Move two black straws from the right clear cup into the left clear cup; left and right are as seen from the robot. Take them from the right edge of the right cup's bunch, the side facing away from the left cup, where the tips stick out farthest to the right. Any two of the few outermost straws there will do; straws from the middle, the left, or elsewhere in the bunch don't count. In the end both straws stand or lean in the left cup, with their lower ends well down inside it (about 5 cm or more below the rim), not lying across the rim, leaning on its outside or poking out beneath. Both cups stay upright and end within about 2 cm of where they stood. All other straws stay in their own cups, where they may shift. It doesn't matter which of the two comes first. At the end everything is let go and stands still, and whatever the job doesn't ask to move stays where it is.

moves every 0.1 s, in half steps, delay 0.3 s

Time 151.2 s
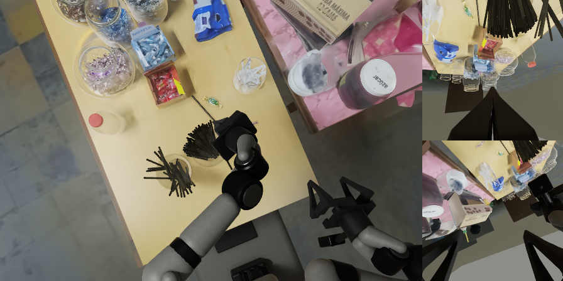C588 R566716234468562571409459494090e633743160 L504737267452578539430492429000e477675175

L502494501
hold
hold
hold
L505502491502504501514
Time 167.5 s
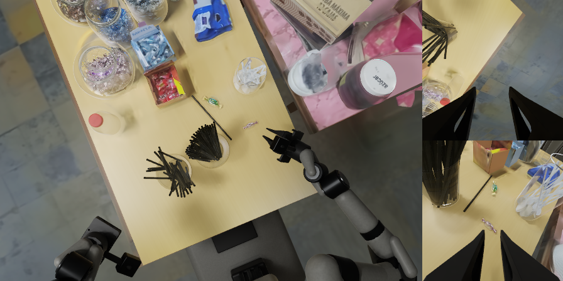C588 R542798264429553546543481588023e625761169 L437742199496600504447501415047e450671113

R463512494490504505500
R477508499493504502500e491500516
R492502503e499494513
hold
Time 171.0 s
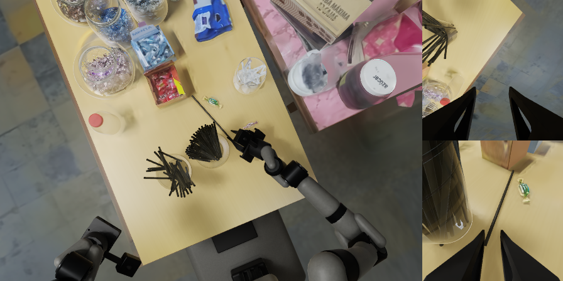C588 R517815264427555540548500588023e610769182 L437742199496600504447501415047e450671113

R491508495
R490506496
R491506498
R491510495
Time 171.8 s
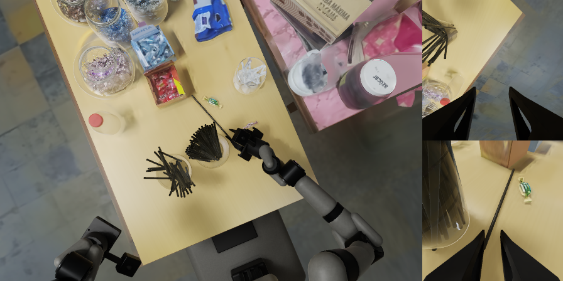C588 R516817265426554541548499588023e608770183 L437742199496600504447501415047e450671113

hold
R498502496500500500488
R498502496500500500488
R498500499500500500485
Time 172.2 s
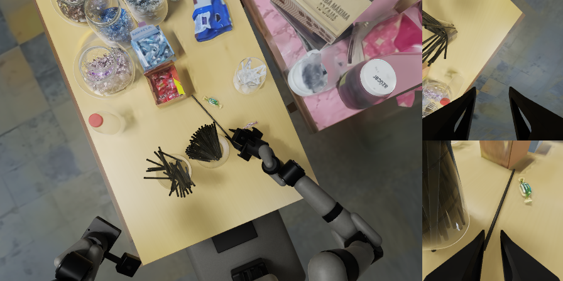C588 R516817265426554541548499588023e608770183 L437742199496600504447501415047e450671113

R498500499500500500491
hold
hold
hold
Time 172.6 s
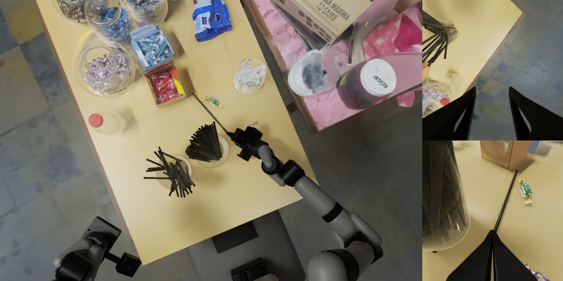C588 R516817265426554541548499588000e608770183 L437742199496600504447501415047e450671113

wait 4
R500494500
R500488500
R503490500499512502514
R503490503499526502512
R500494500499532502519
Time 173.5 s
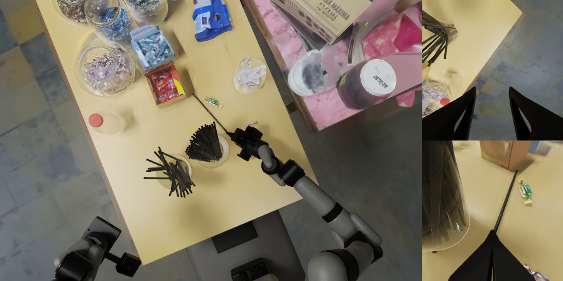C588 R516817265426554541548499588000e608770182 L437742199496600504447501415047e450671113

R496494499497532503511
R496496499499526504508
R494494500499518504500
R497494500500508503500
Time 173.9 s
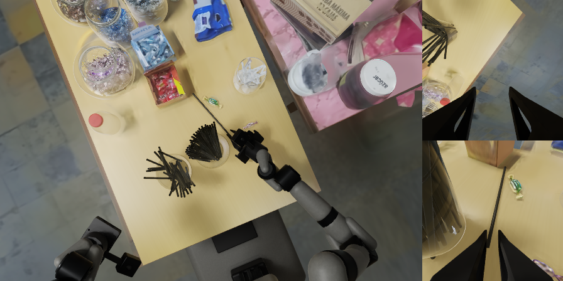C588 R517816266436556553563499578019e605773179 L437742199496600504447501415047e450671113

R494492500
R494494500
R496494502
R494494500
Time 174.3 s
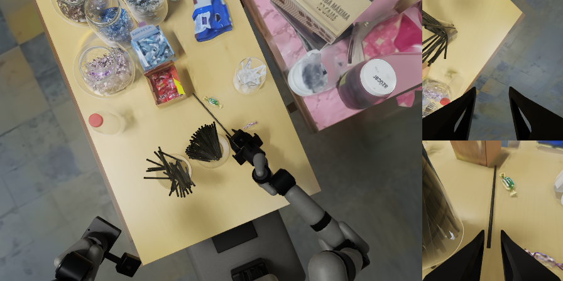C588 R517817266441556559571500571023e602777175 L437742199496600504447501415047e450671113

R496494502
R497496500
hold
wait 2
R497500497500502497500
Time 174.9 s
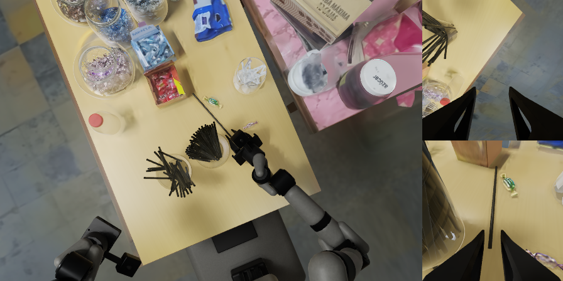C588 R517816266441555559571500571023e602777175 L437742199496600504447501415047e450671113

R495504496
R497508497
R502510501
R503510503e488510487
R502512501e486512485
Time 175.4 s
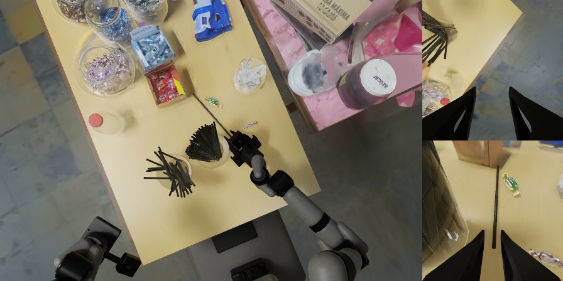C588 R516816265441555559571501570023e601777175 L437742199496600504447501415047e450671113

R503514497
R505516497
R506516500
R506516500
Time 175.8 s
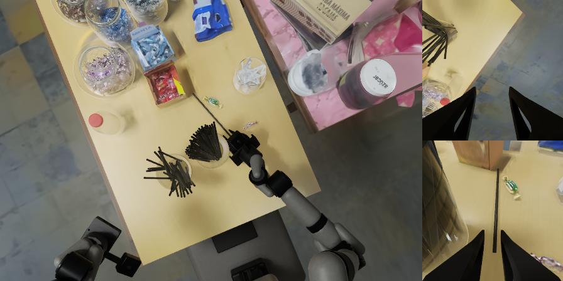C588 R515816265441554560571500570023e600778174 L437742199496600504447501415047e450671113

R503514500
R503514500
R501512498
R501510498e494506492
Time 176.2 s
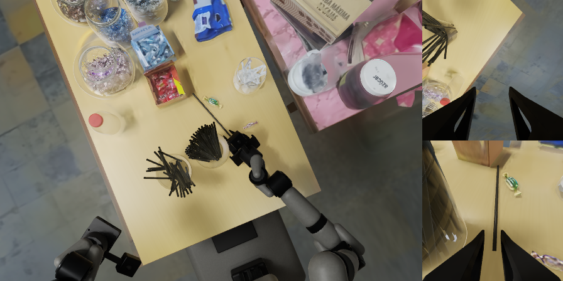C588 R515818265441555560571500570023e599778174 L437742199496600504447501415047e450671113

R504510498e494506492
R504508498
R504508498
R505510497
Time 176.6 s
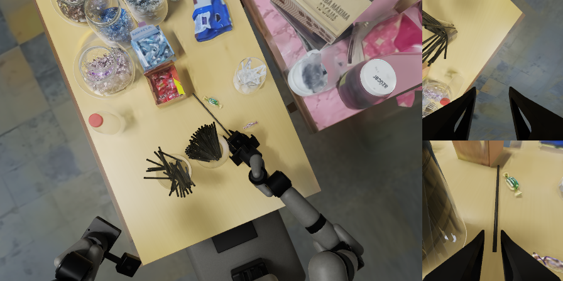C588 R515818265441554560571499570023e599779173 L437742199496600504447501415047e450671113

R500500500500500500500
hold
hold
hold
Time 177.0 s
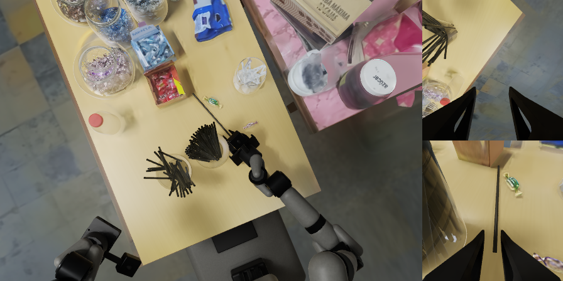C588 R515818265441554560571500570023e598779173 L437742199496600504447501415047e450671113

R502500501500500500492
R505500504500500500492
R506500505500500500480
R505502504500500500485
hold
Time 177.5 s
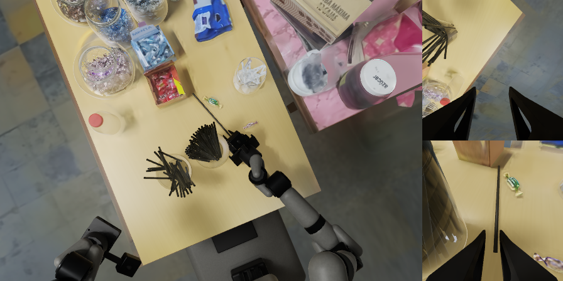C588 R515818265441554560571500570018e598779173 L437742199496600504447501415047e450671113

hold
hold
hold
hold
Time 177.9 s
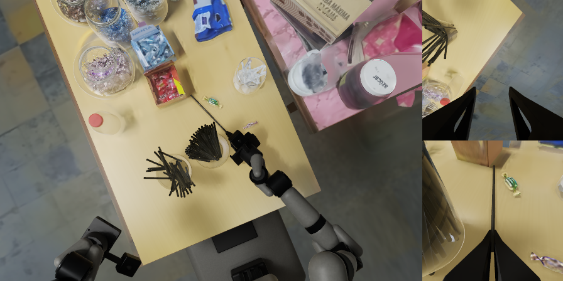C588 R516818266441554560571500570003e598779173 L437742199496600504447501415047e450671113

hold
R500500500
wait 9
R503496500
R506490500
R514474499
R521464497
R527436500501498496498
R533418499499498492498
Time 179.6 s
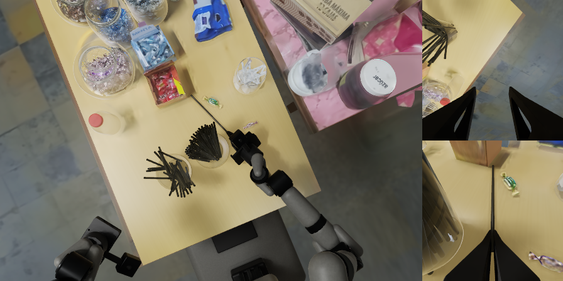C588 R517817266442555560572500570003e600779173 L437742199496600504447501415047e450671113

R534394506500496473498
R533388508499496456498
R522368517506492447498
R512368516509488441498
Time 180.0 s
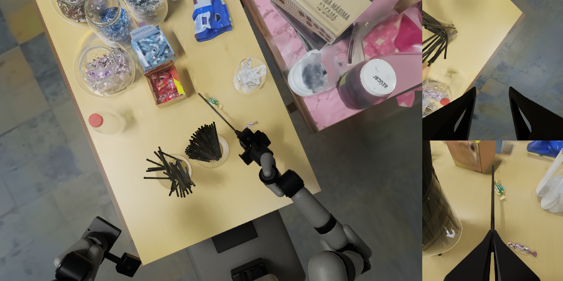C588 R525805265447563556570496571003e603775178 L437742199496600504447501415047e450671113

R501388508510482440498
R499396513513478442498
R507410514513476442498
R518412519516474439498
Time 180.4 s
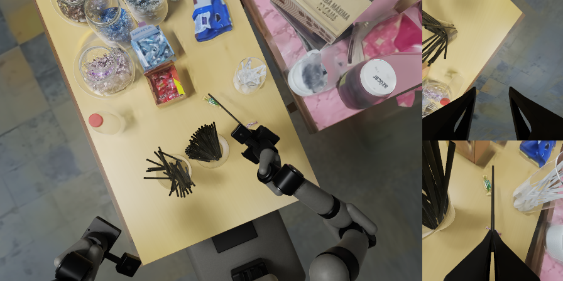C588 R528783266471579554557469576003e603759198 L437742199496600504447501415047e450671113

R514408520519472442498
R508410518516470445498
R503410518515466449498
R498406517514462451498
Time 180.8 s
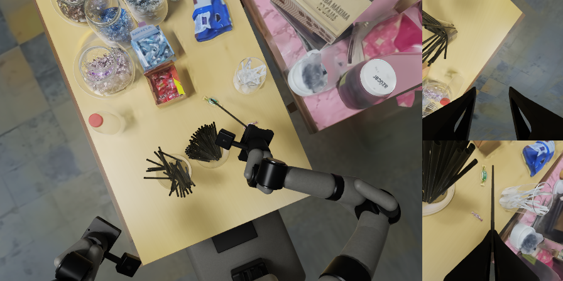C588 R529773266491584553527451583003e602730214 L437742199496600504447501415047e450671113

R489408512511456454498e441312443
R484406510510452455498e446340428
R485408508508450457498
R480416504504448459498
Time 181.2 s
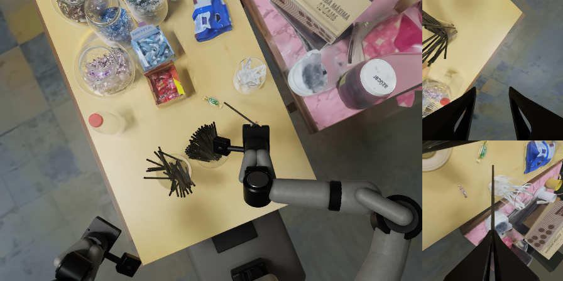C588 R532760268510582556482446582003e594689212 L437742199496600504447501415047e450671113

R484430497499448459498
R483432495499450462498
R481438491498448463498
R479444490495446466498
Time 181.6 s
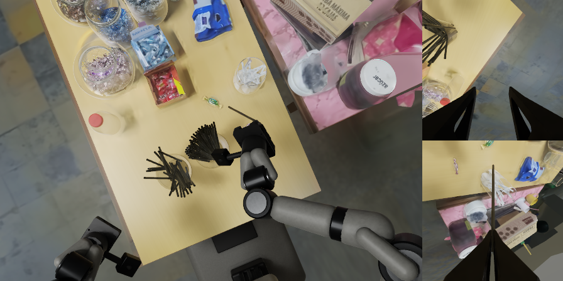C588 R530747269512579561444455570003e588668200 L437742199496600504447501415047e450671113

R481448489492446469498e528486468
R487446491491448471498e531494480
R481450489488446474498
R479456487486446477498
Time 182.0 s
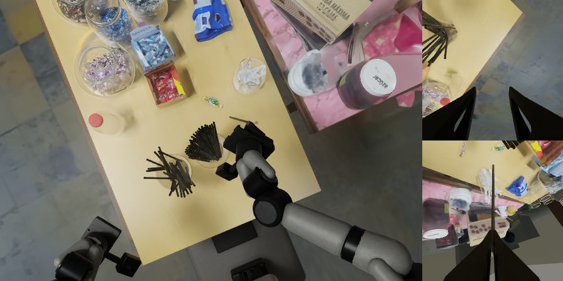C588 R525735267508579561412476542003e588660189 L437742199496600504447501415047e450671113

R479458487487450481498
R481466489488456484498
R487482491489470488498
R490496494492480493498e501510520
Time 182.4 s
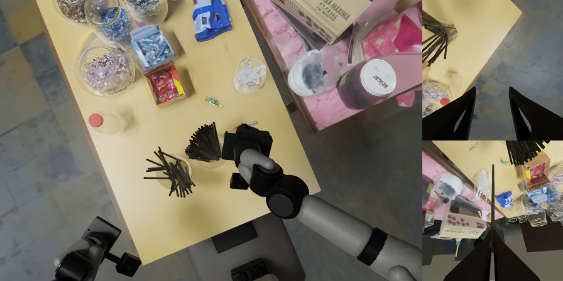C588 R520725264499584555400495505003e592659187 L437742199496600504447501415047e450671113

R489506491495488496498e502510515
R498510496
R507508498
R504508495
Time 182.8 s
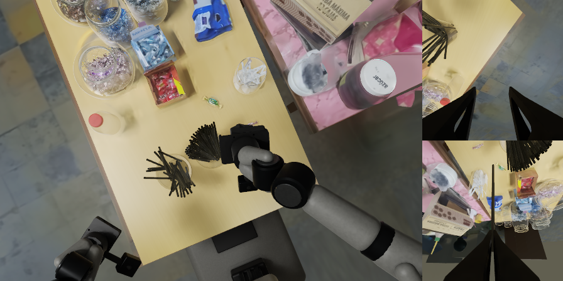C588 R517719263494586550401501486003e591660189 L437742199496600504447501415047e450671113

R503506497
R503506497
R503506497
R503506497
R501504498
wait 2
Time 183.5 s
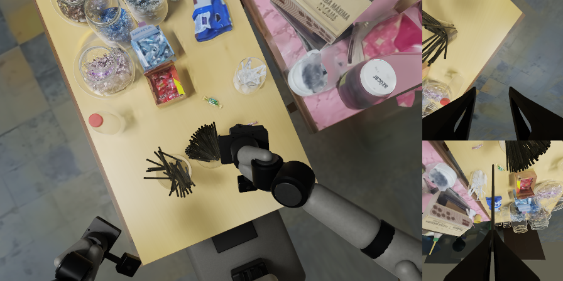C588 R517720263494587550401501486003e591660190 L437742199496600504447501415047e450671113

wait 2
R488500495
R478502492497500500498
R446500482494500500498
R419500474493500499498
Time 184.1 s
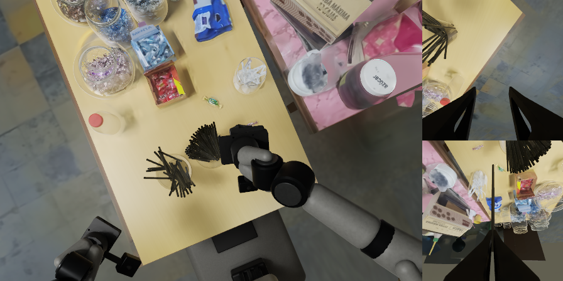C588 R518720263494587549401502486003e590660190 L437742199496600504447501415047e450671113

R393496467493498499498
R384500462490498499498e434518546
R381504460490500499498e428526549
R385510461487500499498
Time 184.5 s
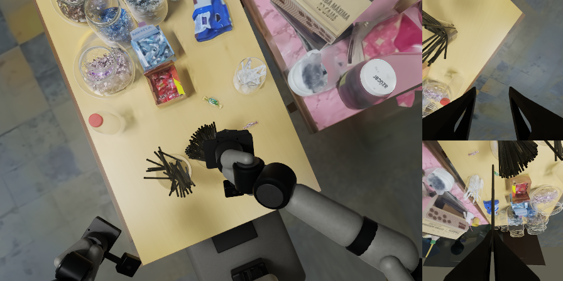C588 R508721260496589546401503486003e584660193 L437742199496600504447501415047e450671113

R400532463489500498498
R405546462490498499498
R441574470493498499498e458538533
R470588482e484542534
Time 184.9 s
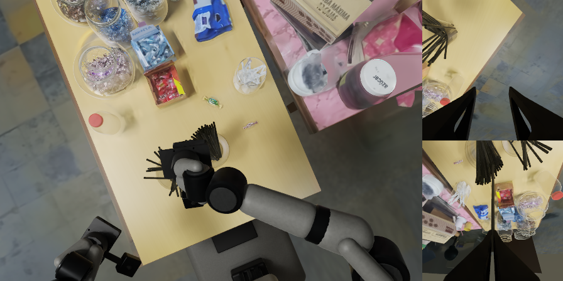C588 R486722253498591541401504486003e571664201 L437742199496600504447501415047e450671113

R492596491
R494596492
R491584489
R489572488
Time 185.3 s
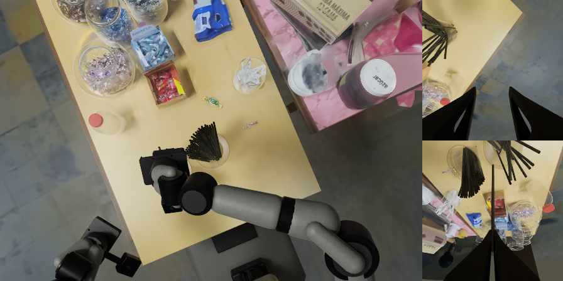C588 R477736249499593538401505486003e562671206 L437742199496600504447501415047e450671113

R489566491e497538524
R491566489e499542526
R495566488
R492556491
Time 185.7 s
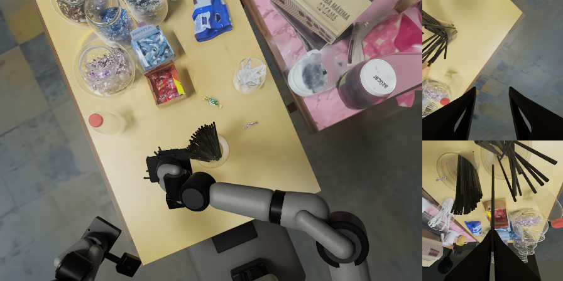C588 R477753249500593538401505486003e561677210 L437742199496600504447501415047e450671113

R489544491
R489536491
R490522496
R490514496
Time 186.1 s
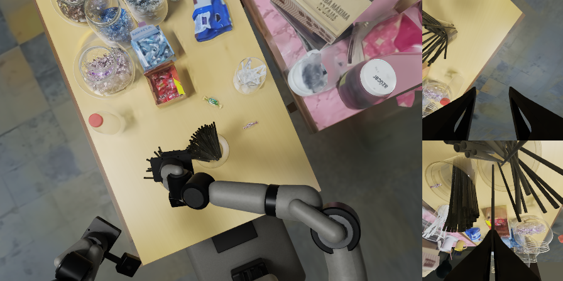C588 R478765248500593537401505486003e561683213 L437742199496600504447501415047e450671113

R490506496
R491500498
R490498499
R492498501
